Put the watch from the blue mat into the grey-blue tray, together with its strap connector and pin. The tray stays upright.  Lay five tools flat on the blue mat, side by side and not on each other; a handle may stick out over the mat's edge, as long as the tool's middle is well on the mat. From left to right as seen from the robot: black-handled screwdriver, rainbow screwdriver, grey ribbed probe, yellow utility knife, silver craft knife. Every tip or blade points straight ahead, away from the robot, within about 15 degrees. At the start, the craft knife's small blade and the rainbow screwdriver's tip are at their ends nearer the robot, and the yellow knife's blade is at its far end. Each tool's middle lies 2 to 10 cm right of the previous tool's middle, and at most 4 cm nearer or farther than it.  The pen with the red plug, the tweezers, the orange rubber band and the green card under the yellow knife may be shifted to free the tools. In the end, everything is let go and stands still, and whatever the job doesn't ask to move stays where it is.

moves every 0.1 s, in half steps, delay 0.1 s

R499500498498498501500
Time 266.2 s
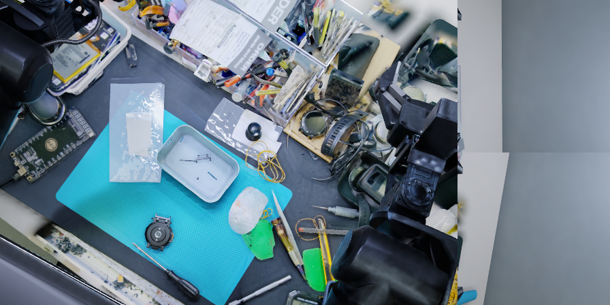C581 R574694312534528590594498465107e521690187 L474697365559530575579498439107e398691254

R496498498495494503500
R489492486483480510500e566482489
R481484476472466516500e599470495
R482470457458448520500
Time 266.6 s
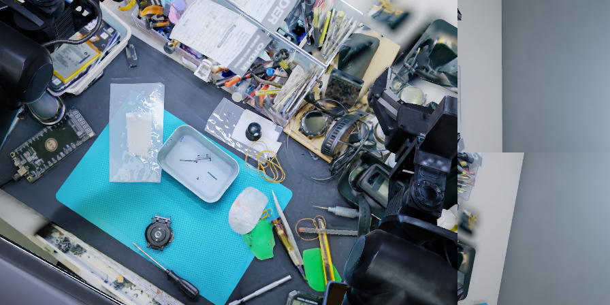C581 R569695308517543589598504480107e532685188 L474697365559530575579498439107e398691254

R468466447450436530500
R474458436446432534461
R465468430439430538461
R471484424434444534470
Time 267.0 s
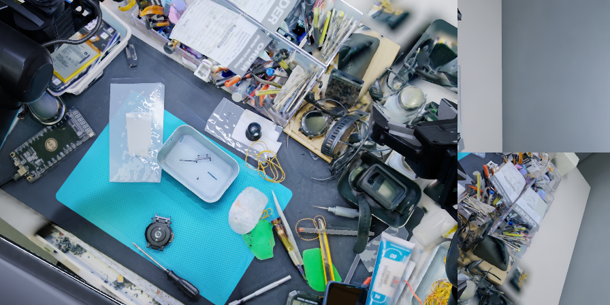C581 R555692294456570557590537524079e558666194 L474697365559530575579498439107e398691254

R472498421433454528489
R464516424435470520500
R466528423435482508500
R454536427449490500500
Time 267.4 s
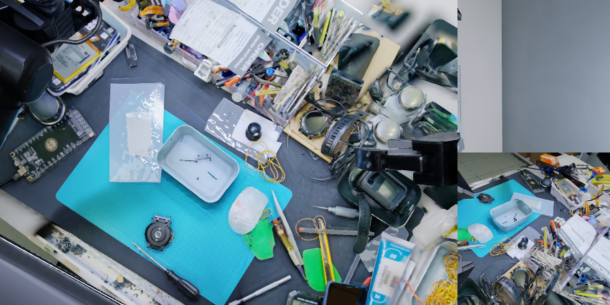C581 R544696276432573506573565520069e572644203 L474697365559530575579498439107e398691254

R455542431463496492500
R438544439479500492500
R427548448489500490500
R415552455496506486500
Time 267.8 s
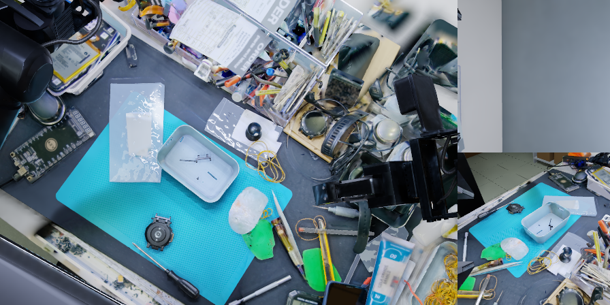C581 R532704265438578493577563510069e574638205 L474697365559530575579498439107e398691254

R407558460500510481500
R391570457500520465500e506508459
R374580449498524453500e499518470
R359588442492530444500
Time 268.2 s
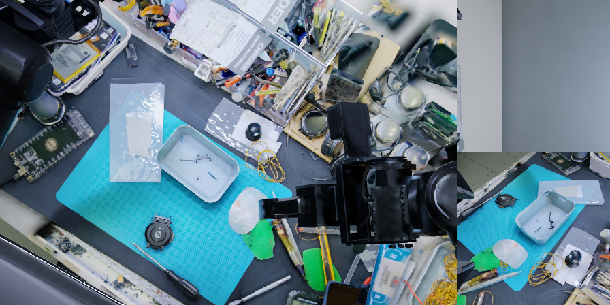C581 R514716261456590502590544501069e572645202 L474697365559530575579498439107e398691254

R342592438490532441500
R331584435487526450500e417618556
R329572439487520462500e393620570
R359552458491508480500
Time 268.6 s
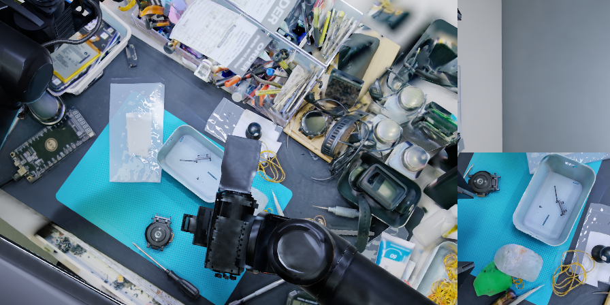C581 R487733253496600503597504478069e562659207 L474697365559530575579498439107e398691254

R390538475493502492500
R430526492
R451518496e471502541
R478510502e493484539
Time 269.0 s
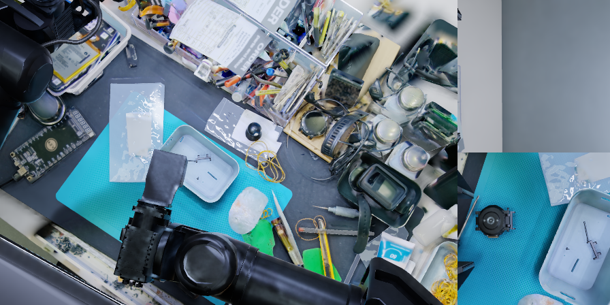C581 R471739250499600499597501476069e549670215 L474697365559530575579498439107e398691254

R495502508
R500500504
hold
hold
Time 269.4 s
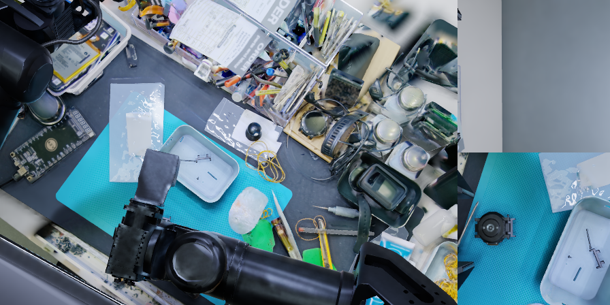C581 R470740251500600500597500476069e547668220 L474697365559530575579498439107e398691254

hold
R499510510
R497520518
R499546514
R500568507500498500500e484498521
R501558497e488496519
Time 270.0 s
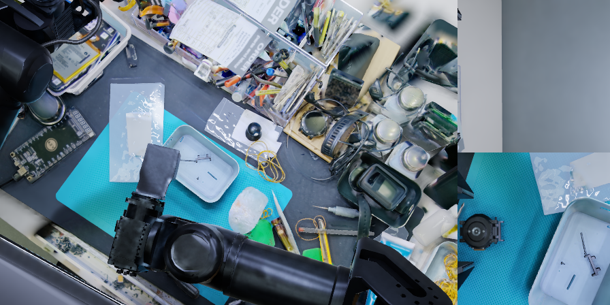C581 R469748253498600500597502477069e546669221 L474697365559530575579498439107e398691254

R506534499
R502518503501500497485
R501512502499500498485
R499506498500498500474
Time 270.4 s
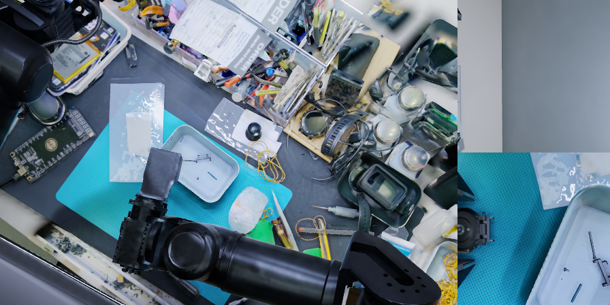C581 R470753254500600500597500477057e545668223 L474697365559530575579498439107e398691254

R500502496500498500482
R498498497500500500489e503488512
R501496497500500500489e504486514
R500486500500498500489
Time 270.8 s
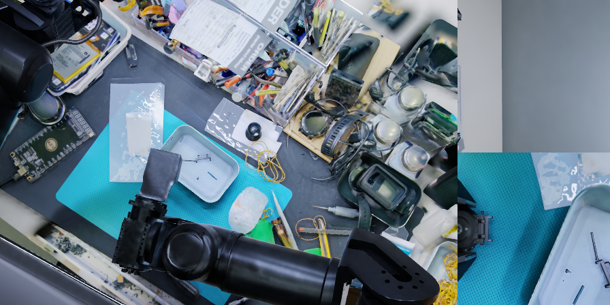C581 R470753253500600500597500477050e545667224 L474697365559530575579498439107e398691254

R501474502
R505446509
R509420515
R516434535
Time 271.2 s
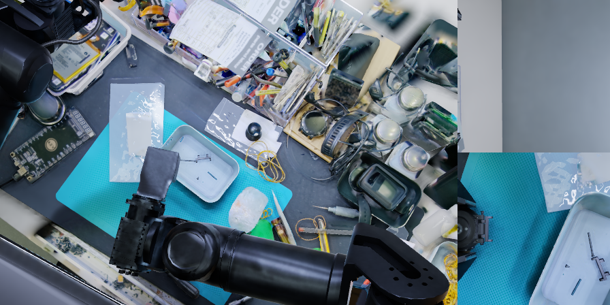C581 R470743253500600499598500478050e547664226 L474697365559530575579498439107e398691254

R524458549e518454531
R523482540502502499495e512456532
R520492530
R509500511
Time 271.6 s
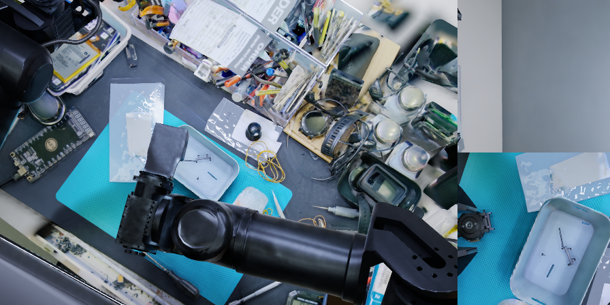C581 R474738260499600500597500477039e550658230 L474697365559530575579498439107e398691254

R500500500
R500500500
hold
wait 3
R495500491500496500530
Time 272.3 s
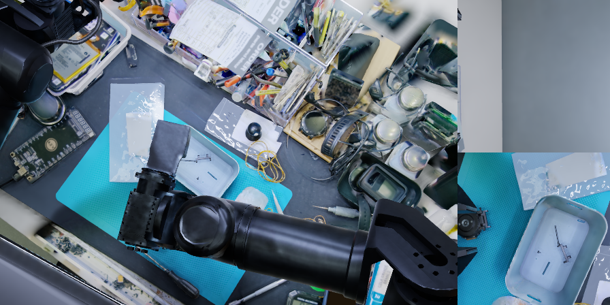C581 R474738261500600500597500477039e550657231 L474697365559530575579498439107e398691254

R490500483500490500530
R481502467500482500520
R475504457500476500505e490492518
R482504466500484500500e491488519
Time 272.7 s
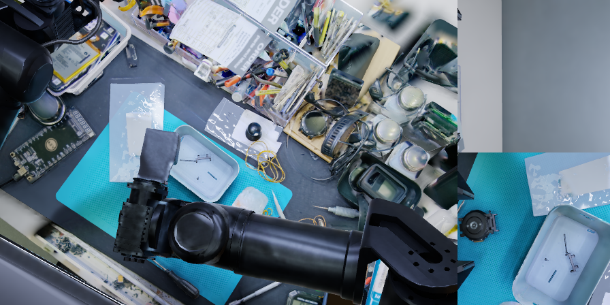C581 R470738255499600500599501488068e549657232 L474697365559530575579498439107e398691254

R495502487502492499500
hold
hold
hold
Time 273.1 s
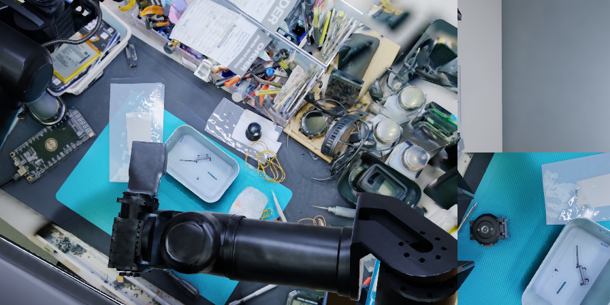C581 R470739254500600500600500491068e548656233 L474697365559530575579498439107e398691254

hold
R498500501500508500500
R498502501500518500500
R498522497498522501500
R499540494498524501500e491520489
R501558495497514499500e485520495
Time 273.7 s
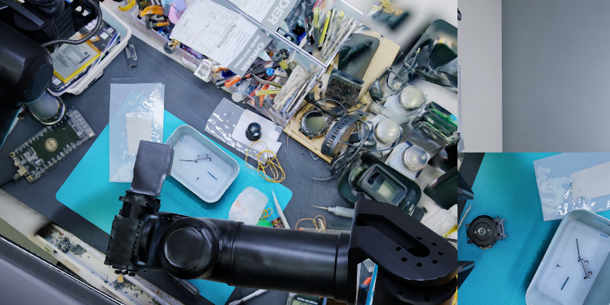C581 R469742254499600501597501476068e547659232 L474697365559530575579498439107e398691254

R500568493
R500550496
R499530494
R498516497500500500487
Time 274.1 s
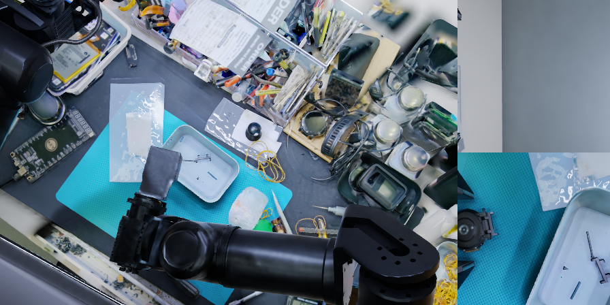C581 R469752254500600500597500476068e545662231 L474697365559530575579498439107e398691254

R500514496500500500486
R501508497500500500474
R501502497500500500481
R499498498500500500488
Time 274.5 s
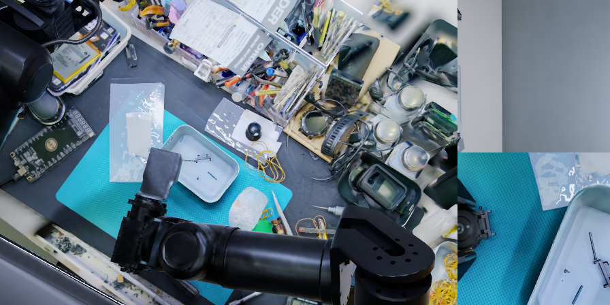C581 R469753254500600501597500476051e544662231 L474697365559530575579498439107e398691254

R499498498498502501488
R502486499499502498488
R502476499
R504446507
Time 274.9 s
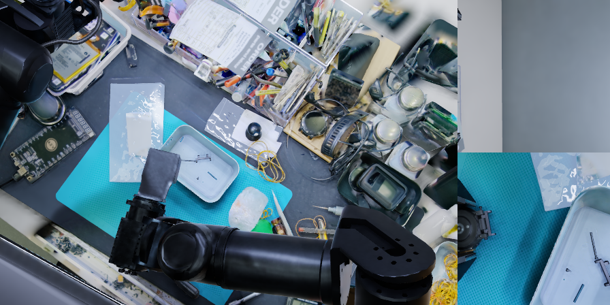C581 R469751253500600500597500476051e545661231 L474697365559530575579498439107e398691254

R509422515
R519434535
R526458547
R525482539
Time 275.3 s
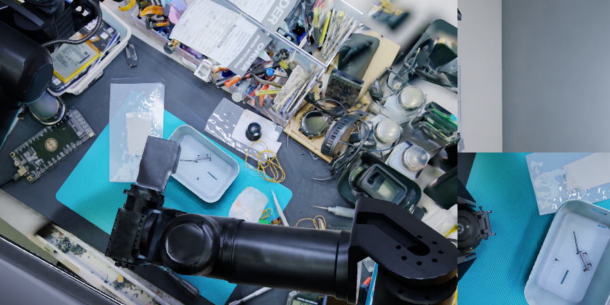C581 R472739258500600499597500476051e548657233 L474697365559530575579498439107e398691254

R516494528
R509500511
R506500506e504488507
Re503488505
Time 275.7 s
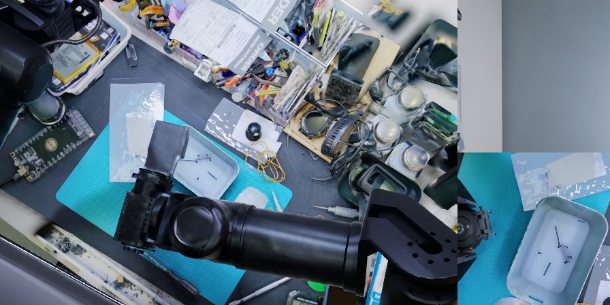C581 R473738261500600500597500475051e549654234 L474697365559530575579498439107e398691254

hold
hold
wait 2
R504500507498506501490
R508500514498512501490
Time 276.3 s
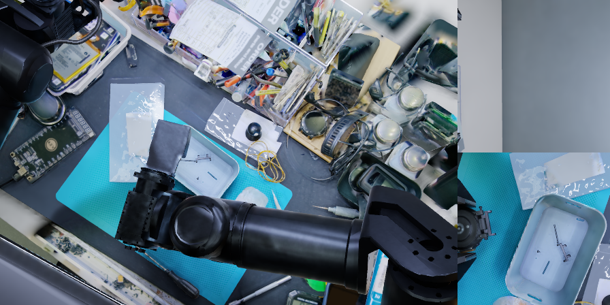C581 R474738261500600499597500474051e550653234 L474697365559530575579498439107e398691254

R527500549500536500490
R543502572500558500490
R551502586502568499490
R549502583500568500490
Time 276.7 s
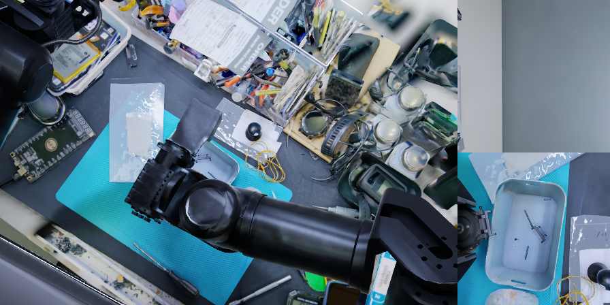C581 R481738275500600500581500442051e550654233 L474697365559530575579498439107e398691254

R533508555500546500490e495502503
R517514529500524500490e493498509
R507530512500508500490
R506548506
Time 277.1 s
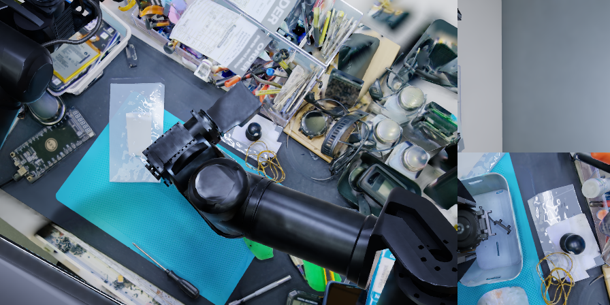C581 R485741283499600501566501425051e549656233 L474697365559530575579498439107e398691254

R501556495
R499556494
R500538496
R501522497
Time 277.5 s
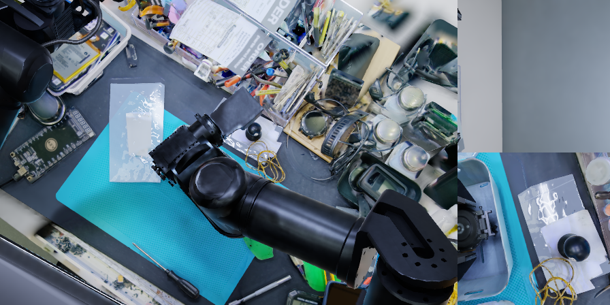C581 R485750283500600500566500425051e546659233 L474697365559530575579498439107e398691254

R500510500500498500514
R501506497500500500509
R501504497499500498506
R502504499
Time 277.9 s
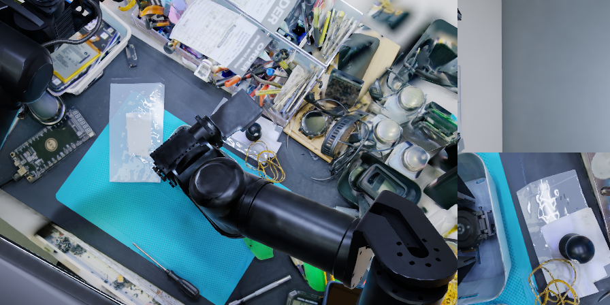C581 R485751283500600500566500425059e545660233 L474697365559530575579498439107e398691254

hold
hold
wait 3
R500494500
R499488498
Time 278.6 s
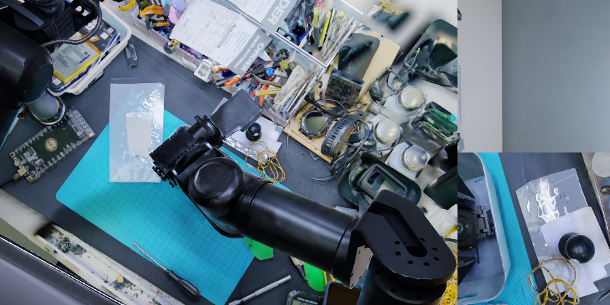C581 R485752282500600500566500425059e546659233 L474697365559530575579498439107e398691254

R500462500
R503438505
R501432506503498501500
R504438502
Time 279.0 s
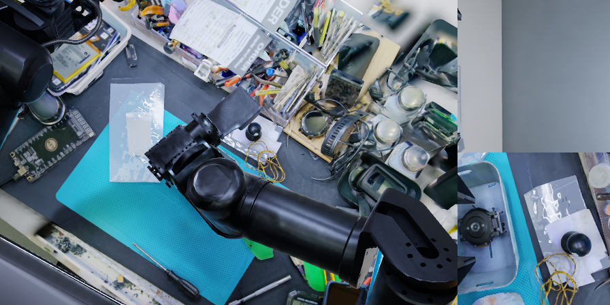C581 R485742282500600499567499426059e548656233 L474697365559530575579498439107e398691254

R503462482501478502473
R501482462501458502473
R505494434502436499482
R504496416502418499495
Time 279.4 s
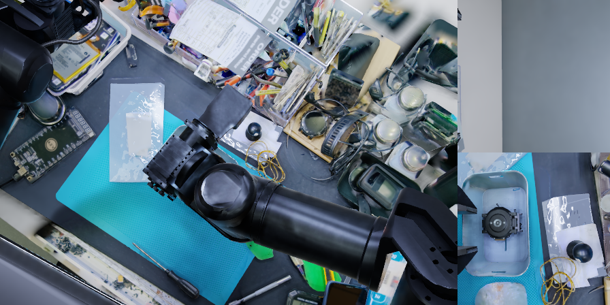C581 R484737273499600500586501449033e553651233 L474697365559530575579498439107e398691254

R505498406501412497500
R503496407501410497500
R502496406499408498500
R501496407502408499500
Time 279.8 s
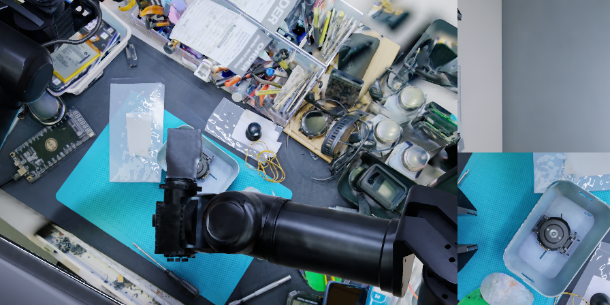C581 R484737253499600500599501514033e556644234 L474697365559530575579498439107e398691254

R497500409502410499500e488490519
R495504405499410498500e479504519
R492518423498430501500
R492530435498446501500
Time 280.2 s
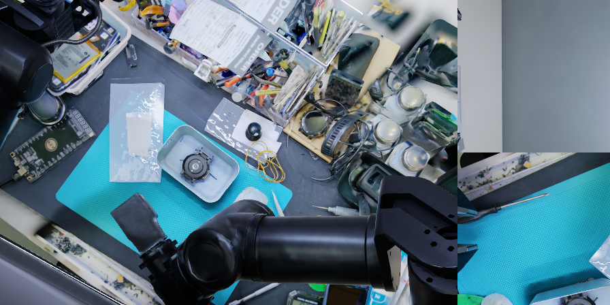C581 R483739236500600501572500569032e553642238 L474697365559530575579498439107e398691254

R496526463499470498500
R495516480497488499500
R498508497e501516490
Re505512488
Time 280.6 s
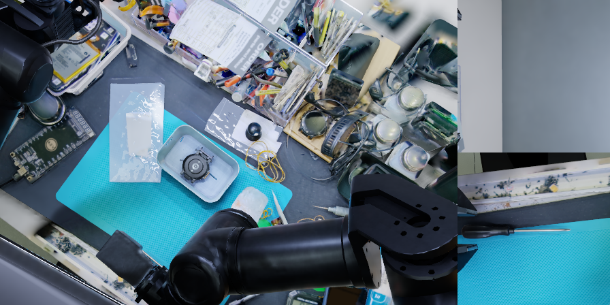C581 R483743231500600500561500579032e550645239 L474697365559530575579498439107e398691254

hold
hold
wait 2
R503506501
R504512500
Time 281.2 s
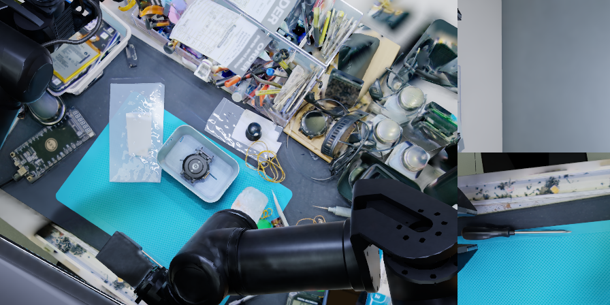C581 R483743231500600500562500579032e550647238 L474697365559530575579498439107e398691254

R506528499
R506542499498498501500
R502536496e497530483
R499522494e497526483
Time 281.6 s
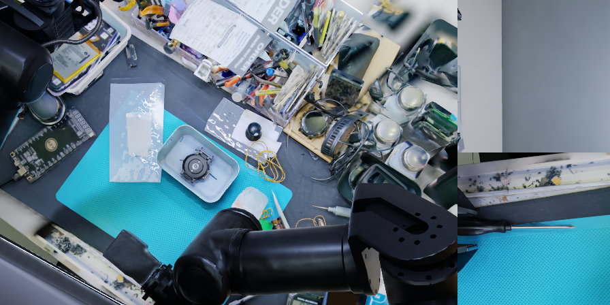C581 R484750231500600500560500580032e550649237 L474697365559530575579498439107e398691254

R495514496498502501490
R498510497500500500490
R499504498500500500480
R499500498500500500484
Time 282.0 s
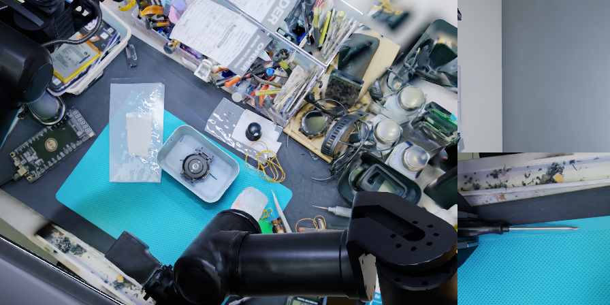C581 R484752231500600500561500579018e550652235 L474697365559530575579498439107e398691254

R499498498500500500491
R499496498500500500491e504508491
R499484498500500500491e507504489
R497474499
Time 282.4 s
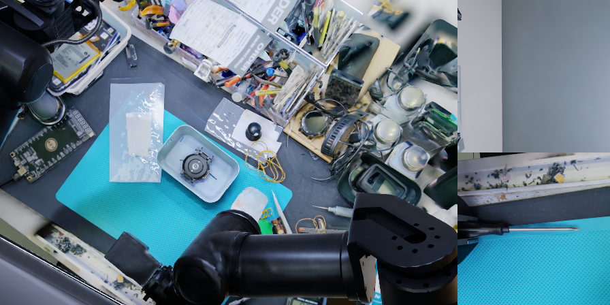C581 R484751231501600500561499579018e550652235 L474697365559530575579498439107e398691254

R497468499
R500468504
R500480504
R500492504
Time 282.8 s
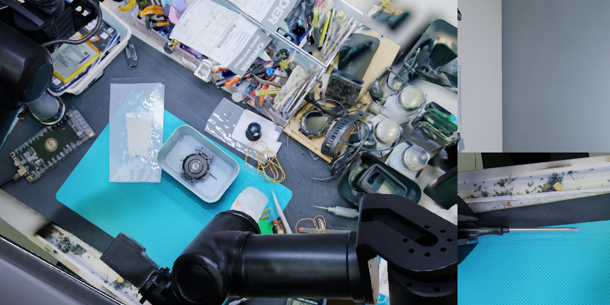C581 R484746231500600500561500579018e551651235 L474697365559530575579498439107e398691254

hold
hold
R498498504500506500490
R494500506500512500490
R477502516500536500490
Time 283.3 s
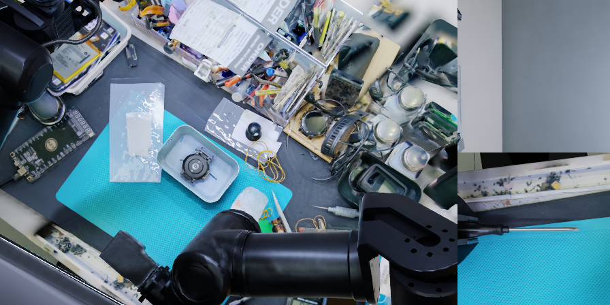C581 R483745231500600500564500577018e551652234 L474697365559530575579498439107e398691254

R462502522498560501490
R448502531499580503490
R440502533498590501490
R434504530497594502490
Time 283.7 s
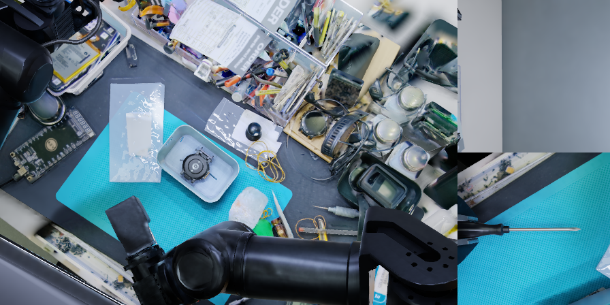C581 R474745239501600501595499531018e550659228 L474697365559530575579498439107e398691254

R431504529498594504490e463576445
R435504524498588504490
R433506521498582504490
R447514513498558504490
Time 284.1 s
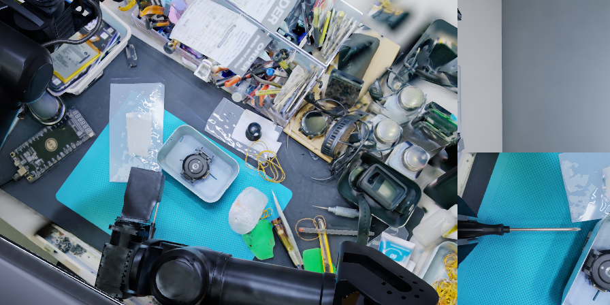C581 R463745247502600501594499466018e543671220 L474697365559530575579498439107e398691254

R462522502498534504490
R483526499498516501490e482506508
R491528496e492494518
R499518503
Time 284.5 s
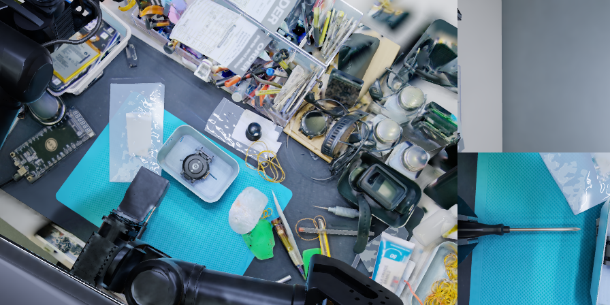C581 R458750247500600500588500452018e537676218 L474697365559530575579498439107e398691254

R501510502
R498504501501500502514
R498504501500500500510e501490518
R500502500500500500507e501490518
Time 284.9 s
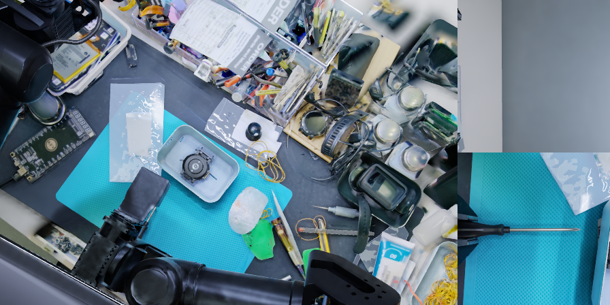C581 R459752247500600499587500451027e537676219 L474697365559530575579498439107e398691254

hold
hold
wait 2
R497490499
R497480499
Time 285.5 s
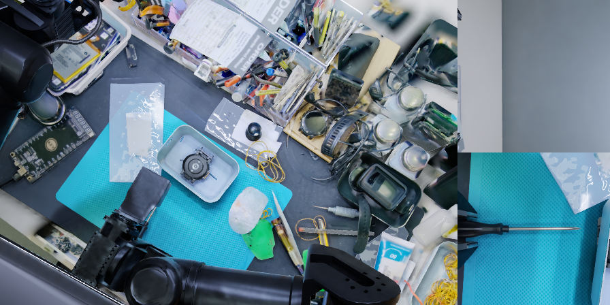C581 R458751248500600500588500452027e538674221 L474697365559530575579498439107e398691254

R505454501500496500500
R512434505499494498500
R548448511498474492494e543440545
R578470514497454488494e555416558
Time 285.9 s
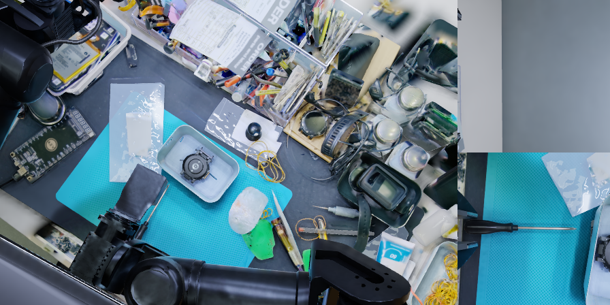C581 R460741246500600497592498461026e542668225 L474697365559530575579498439107e398691254

R626486528501436478500
R643494529502424476500
R654498532504422472500
R654496532507422473500e538394536
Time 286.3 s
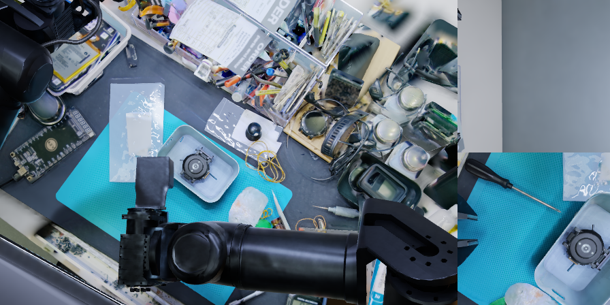C581 R486740249516599502598484514022e552650233 L474697365559530575579498439107e398691254

R653496528511422472500e536402521
R655494527514422473500
R648494519515422477500
R646492518516422479500
